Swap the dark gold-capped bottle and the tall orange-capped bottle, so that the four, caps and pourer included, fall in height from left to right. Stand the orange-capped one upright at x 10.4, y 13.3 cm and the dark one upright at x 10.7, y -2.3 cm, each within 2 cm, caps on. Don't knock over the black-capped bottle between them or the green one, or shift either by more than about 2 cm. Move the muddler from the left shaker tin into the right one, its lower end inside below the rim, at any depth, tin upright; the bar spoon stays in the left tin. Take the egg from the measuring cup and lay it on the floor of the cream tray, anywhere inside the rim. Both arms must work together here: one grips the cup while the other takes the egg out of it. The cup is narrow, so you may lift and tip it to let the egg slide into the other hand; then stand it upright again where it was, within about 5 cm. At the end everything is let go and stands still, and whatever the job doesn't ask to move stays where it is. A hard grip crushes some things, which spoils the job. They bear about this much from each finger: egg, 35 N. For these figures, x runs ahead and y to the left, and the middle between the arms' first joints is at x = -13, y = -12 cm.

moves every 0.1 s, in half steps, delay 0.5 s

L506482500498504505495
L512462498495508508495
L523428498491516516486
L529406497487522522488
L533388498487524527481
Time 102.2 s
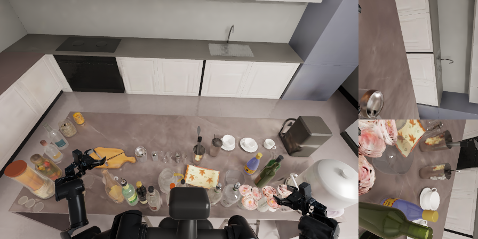C548 R645745344459557571588503548107e621740242 L381747400547526584588499452107e396747283

L535388497485524527486
L538392492485526527481
L539396489485526527488
L542410481484524525485
L545418472483524528491
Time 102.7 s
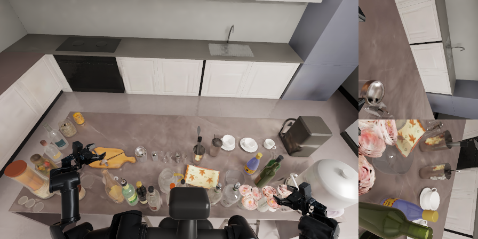C548 R645745344459557571588503548107e621740242 L386732399553539575581504441091e390735286

L552430463483526528489
L554438457485526527493
L553458456485522523493
L552470456488518520500
L546474458492518518500
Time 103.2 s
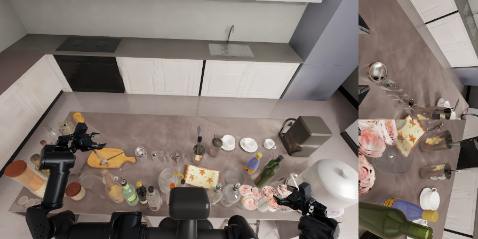C548 R645745344459557571588503548107e621740242 L397706395557561555563511423066e381704290

L547476456492518518500
L551480454491518516500
L552482452491518516500
L533488470495510510500
L533488468495510510500
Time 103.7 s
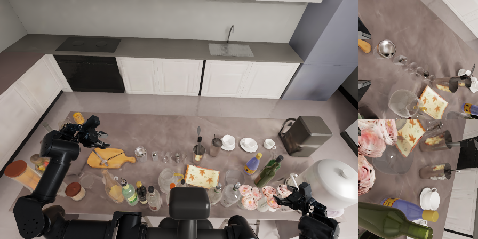C548 R645745344459557571588503548107e621740242 L412693383552579533542511410055e383682289

L543488455491514514500e515456483
L551484450491518516500e520444479
L530492467494512513500
L528496472495510510500
L531496469493510509500
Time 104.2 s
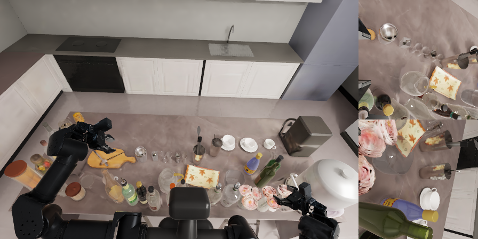C548 R645745344459557571588503548107e621740242 L422690373545587521529508405055e385675288

L531490469495510508500
L525492475497508508500e519464484
L521494481497506508500e521464481
L510496487498504507500
L508498488497504503500
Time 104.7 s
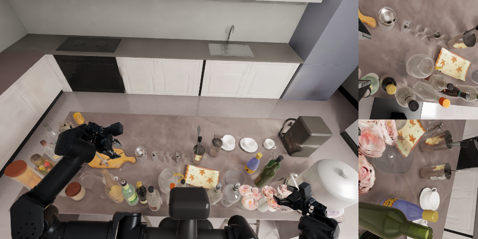C548 R645745344459557571588503548107e621740242 L432688363538592510516504401055e389666285

L510498487497504503500
L511498489e516476485
L513498489499504503500e519472482
L506498489498504505500
L506498493
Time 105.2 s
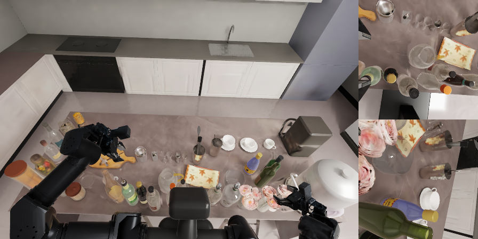C548 R645745344459557571588503548107e621740242 L436686359534594506511502401055e392660282

L503500497
hold
hold
hold
L504520494499500503500
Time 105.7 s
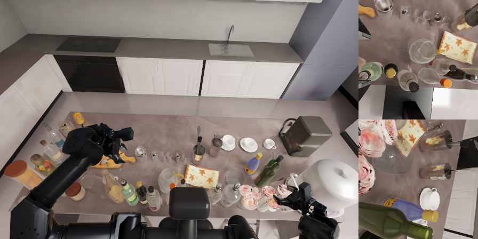C548 R645745344459557571588503548107e621740242 L439685356531595503508500400055e395656280

L507538491498498507500
L511556485499496509500
L512566482497496510500
L512566482497498510500e502498493
L512568482498496511500e503496497
L510568481498496511500
L514570480496498512500
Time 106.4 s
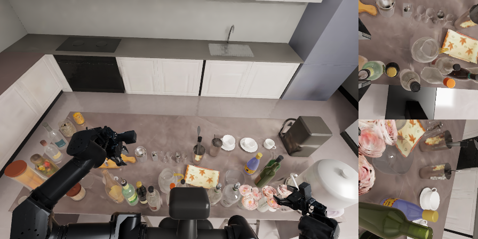C548 R645745344459557571588503548107e621740242 L441692355527596503510501400055e395656279

L509548486497498508500
L508546486497498508500
L510560487499496509500
L514572480498496511500
L509546486497498508500
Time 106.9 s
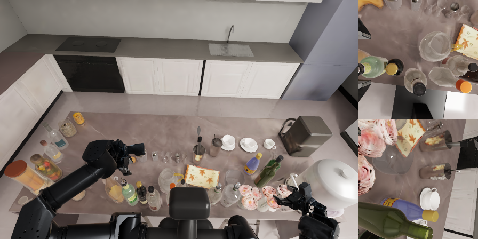C548 R645745344459557571588503548107e621740242 L444708351518598503513501401055e395656279

L505540490498500505500
L502544495500500504500
L503544492
L504536494497500503500
L504530494
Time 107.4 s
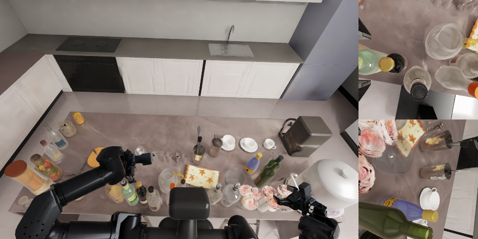C548 R645745344459557571588503548107e621740242 L446723347511599502516500401055e396655283

L500520496
L499516498
L500516500
L501518497
L501518497
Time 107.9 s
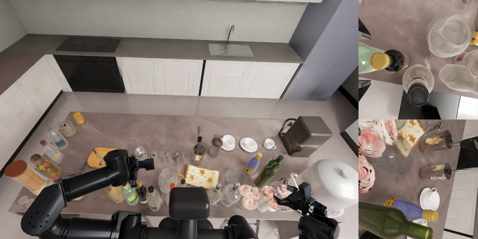C548 R645745344459557571588503548107e621740242 L447732346508600501516500401055e396655287

L499518498
L499516498
L499510498
L501504497
hold
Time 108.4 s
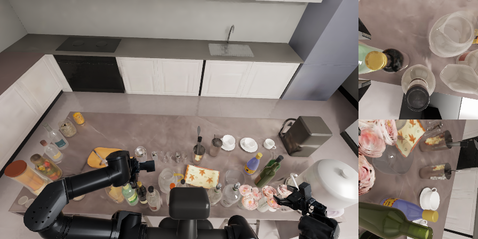C548 R645745344459557571588503548107e621740242 L447736346507600502516501401055e396655289

hold
hold
L502516499
L502530499
L503534497
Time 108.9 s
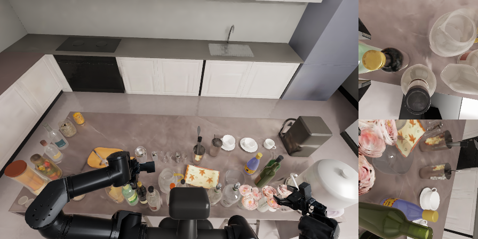C548 R645745344459557571588503548107e621740242 L447738346507600501516500401055e396656290

L505532496
L503526497
L501520497
L502514499
L501514497
L502514499
L501514497
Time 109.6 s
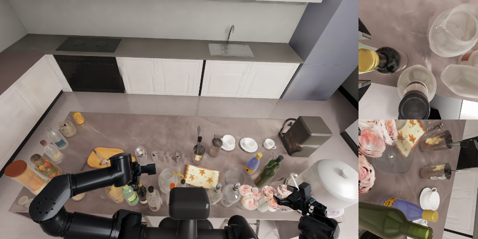C548 R645745344459557571588503548107e621740242 L448745346507600501516500401055e396657293

L501516497
L502510499
L499504498498498501460
L500500500501498502460
L499500503501500502460
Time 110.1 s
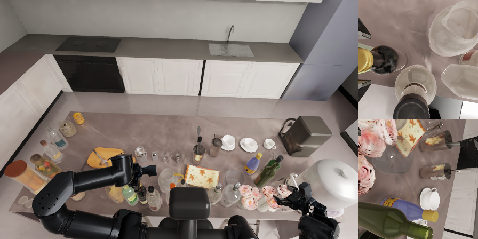C548 R645745344459557571588503548107e621740242 L448748346507600501516500401055e396657296

L498500501500500500471
L500500500500500500471
L500500500500500500471
hold
hold
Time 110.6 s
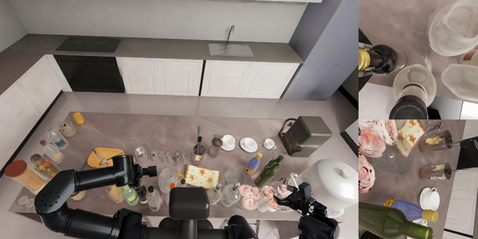C548 R645745344459557571588503548107e621740242 L449749346507600501517500401030e396657297

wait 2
L500484500
L500470500
L512466532
L525468563
L521480550
L506492547
L493498554
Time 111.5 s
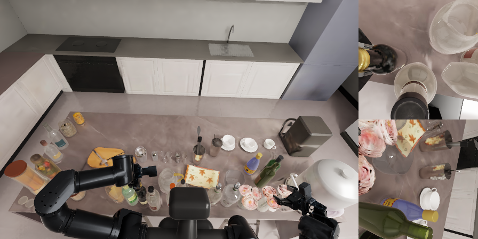C548 R645745344459557571588503548107e621740242 L449747345507600499516498401030e398656298

L491498559
L496500538
L493506526
L491510525
L491510521
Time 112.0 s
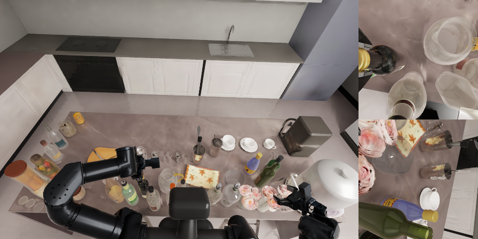C548 R645745344459557571588503548107e621740242 L451743356507600500516499401030e402652302

L495512510
L500512504
L501512502
L501510502
L501510502
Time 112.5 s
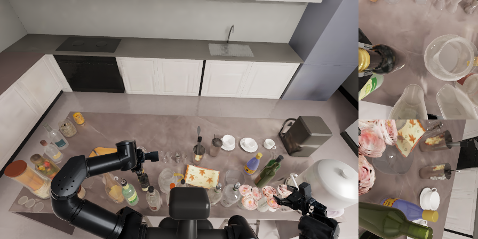C548 R645745344459557571588503548107e621740242 L449745365507600501516500401030e404653307

L501512502
L501510502
L503504501
hold
hold
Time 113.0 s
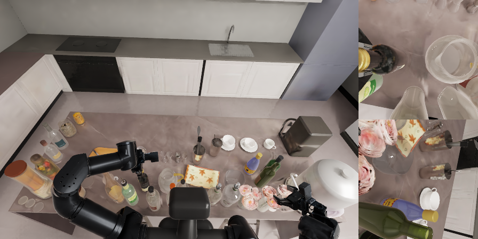C548 R645745344459557571588503548107e621740242 L449748366507600501516500401030e404654309

hold
L503500501502500499523
L503500501502500499523
L500500500500500500519
L500500500500500500505
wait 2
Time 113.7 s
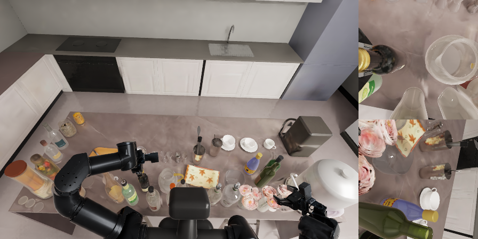C548 R645745344459557571588503548107e621740242 L449749366507600501517500401032e404654309

hold
L500480500
L500460500
L501424504
L504398505
L531420507
L556454506506500498500
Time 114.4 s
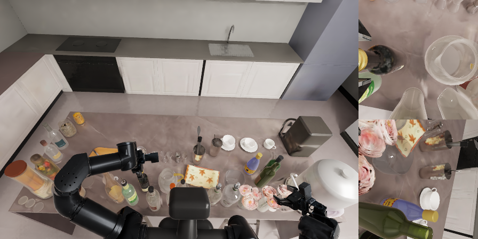C548 R645745344459557571588503548107e621740242 L449749366507600501516500401051e404654309

L563474501
L565492501502502499500
L567510502502502499500
L568518499499502498500e539492540
L545512500e524498529
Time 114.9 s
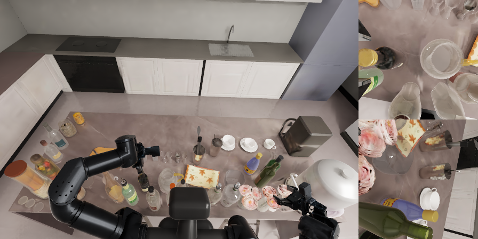C548 R645745344459557571588503548107e621740242 L455731365509600502517500401051e409647305

L547510494499502498500
L561510491501500497500
L571512489501502497500
L547508494
L540498482500502496500
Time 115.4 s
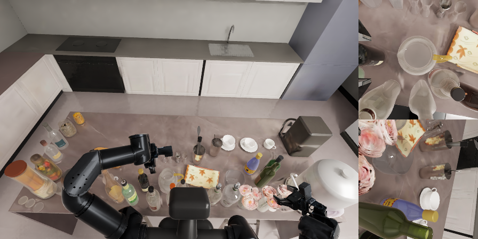C548 R645745344459557571588503548107e621740242 L470732365511599503516501401051e418643311

L552488469502500493500
L560482462503500492500
L536488477
L522468457502498493500
L525444426500494489500
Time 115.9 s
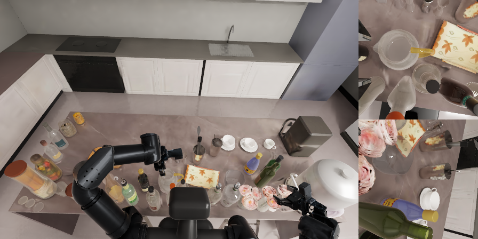C548 R645745344459557571588503548107e621740242 L484734363514599503515501401051e426641315

L519454434505498490500
L509482456506500493500
L503498464502498495500
L504498473500498496500
L503498481
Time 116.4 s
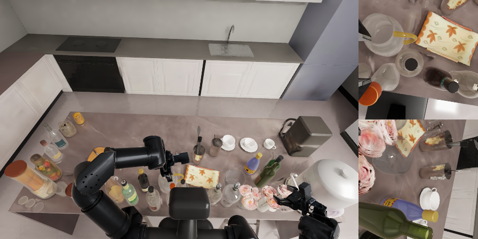C548 R645745344459557571588503548107e621740242 L495729352521598503518499402051e427638311

L502506493
L499512498
L499516498
L497518499
L497518499
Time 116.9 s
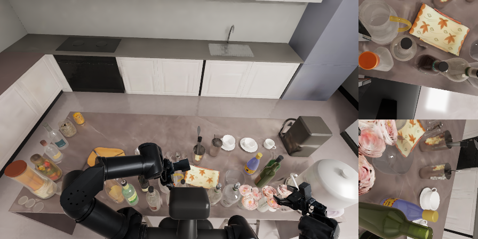C548 R645745344459557571588503548107e621740242 L497725341527596505520500402051e424636302

L497516499
L497510499
L497506499
L497504499
L497504499
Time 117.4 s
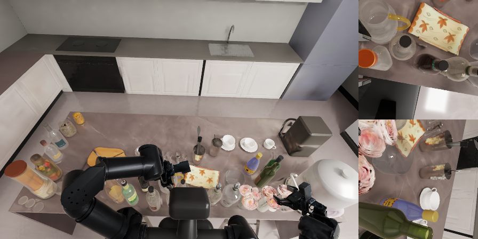C548 R645745344459557571588503548107e621740242 L498728341527596506519500402051e423636303

hold
hold
hold
L498516501
L498532501
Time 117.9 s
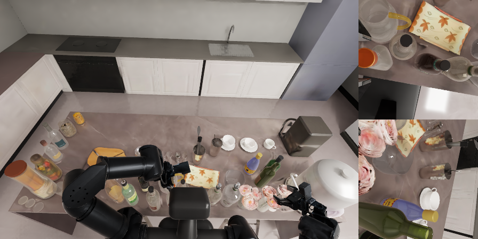C548 R645745344459557571588503548107e621740242 L498729341527596505520500402051e424637304

L496540500
L496534500
L497528499
L498522501
L498514501
L498512501
L500514500
